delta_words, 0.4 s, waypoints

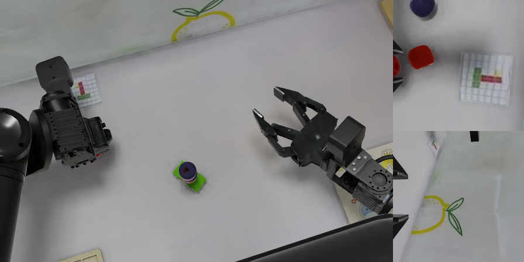R 123 804 202, -70 26 67, 69 0 72, 46. L -194 910 142, 0 100 -2, 94 0 35, 29. Camera 928, 0 98 19, 100 0 0

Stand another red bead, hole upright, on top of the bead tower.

R right 0 tipaway 0 open 1 L left 1 up 7 tipaway 0 close 29
